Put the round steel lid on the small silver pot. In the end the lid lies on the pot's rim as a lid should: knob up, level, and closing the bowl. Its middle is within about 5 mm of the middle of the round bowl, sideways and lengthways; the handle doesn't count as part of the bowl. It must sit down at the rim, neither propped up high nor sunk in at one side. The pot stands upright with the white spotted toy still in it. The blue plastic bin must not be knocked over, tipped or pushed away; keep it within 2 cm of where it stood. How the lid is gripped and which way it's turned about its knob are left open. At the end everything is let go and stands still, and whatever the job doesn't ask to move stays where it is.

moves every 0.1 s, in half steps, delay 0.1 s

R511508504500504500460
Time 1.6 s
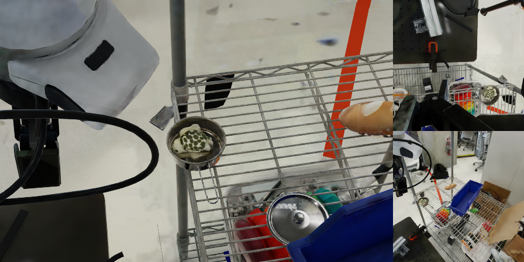C553 R467614334481595526483471594089e371524275

R522516509497506500460
R549536519496514501460
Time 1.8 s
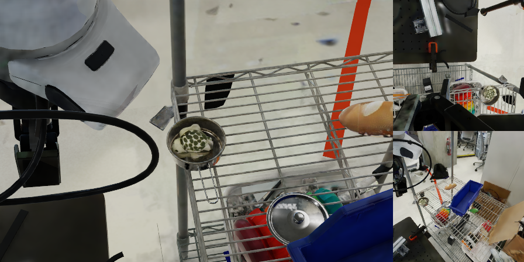C553 R468614334481595526484471594081e371524275

R572552527493522500466
R603574539490532503476
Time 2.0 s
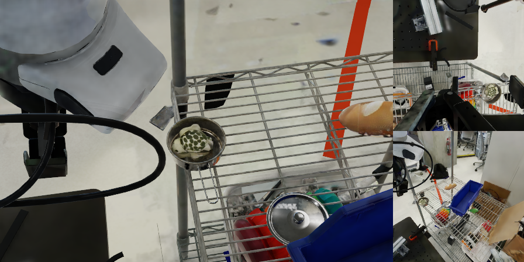C553 R470617335482595525486472595060e374523276

R627586548488538504486
R645596555486544505500
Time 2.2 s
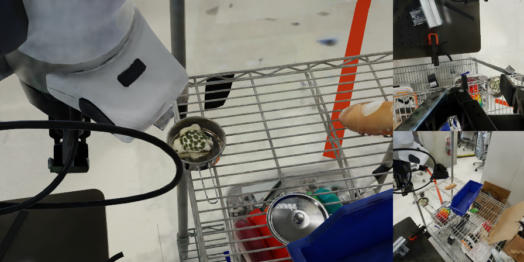C553 R476622336485596524493474596043e380521279

R655602559485548506500
R661606560482552506500
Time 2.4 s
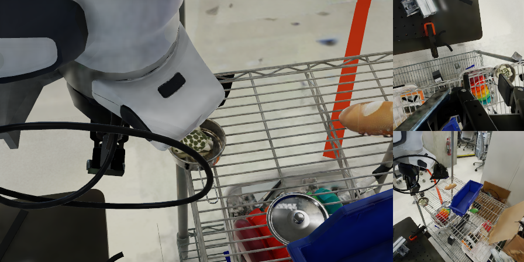C553 R485629340487596523504477597040e391520283

R664608558480554507500
R663610559481556504500
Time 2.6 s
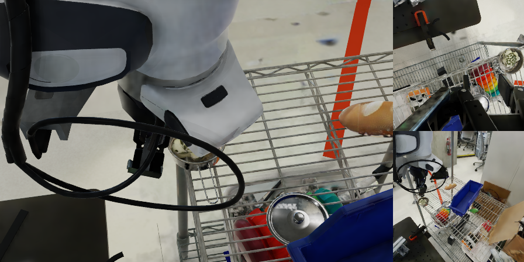C553 R495636344489597521516481597040e404520287

R663612559481556504500
R660616559481556504500
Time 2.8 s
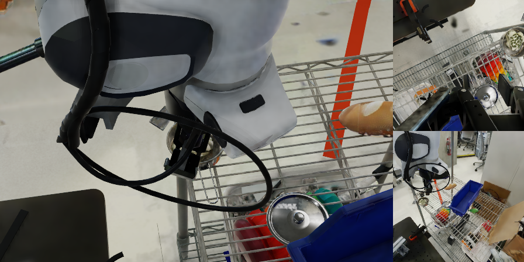C553 R505644347490598518530486594040e417523291

R657620558482554503500
R651628560484550502500
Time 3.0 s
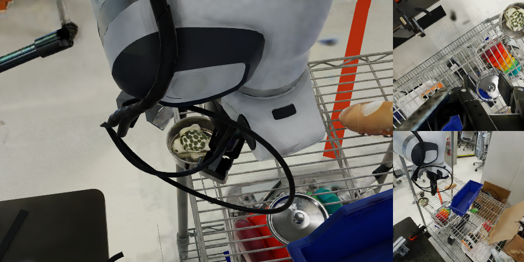C553 R515652350491599515542490590040e429527295

R646636557484546502500
R631636550486540501500
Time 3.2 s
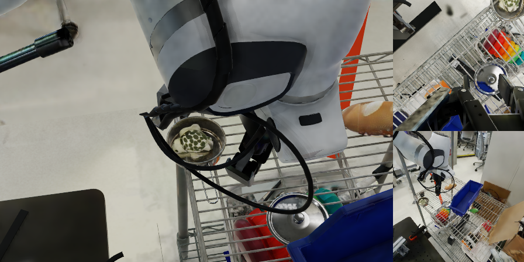C553 R524661354492599512553494584040e440534299

R622634544486536501500
R602618537489526498500
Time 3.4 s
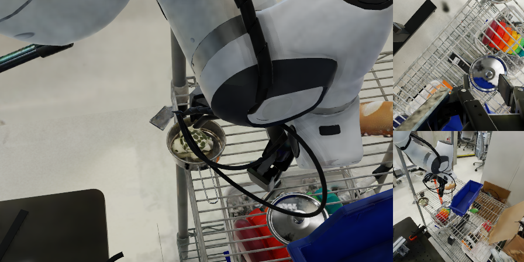C553 R532671357492599510561497579040e449542303

R586602529490520497500
R568574522492512496500
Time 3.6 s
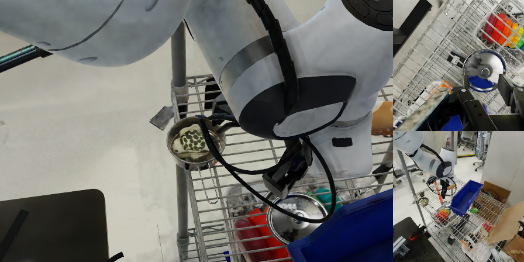C553 R537678359491599509565499576040e454548306

R553552515494508495500
R542526509495504496500
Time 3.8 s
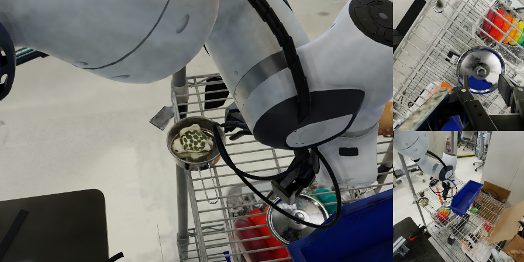C553 R541686361491599508568500573040e459555309

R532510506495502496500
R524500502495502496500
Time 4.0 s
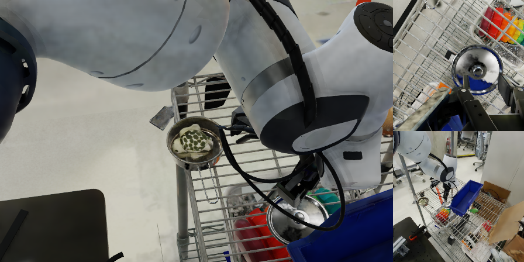C553 R543689362491599508569500573040e461558310

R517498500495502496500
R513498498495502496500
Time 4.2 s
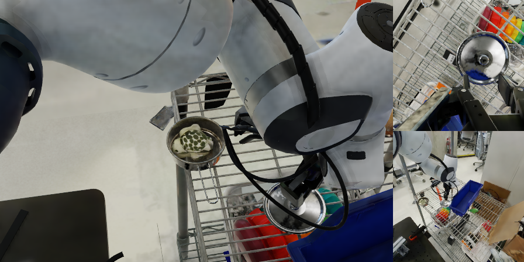C553 R544689362492599509569499573040e461558310

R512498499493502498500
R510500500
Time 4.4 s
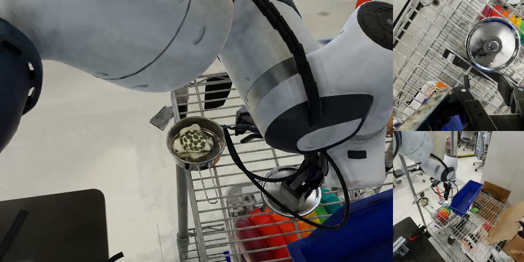C553 R545689362493599508569499572040e461559310

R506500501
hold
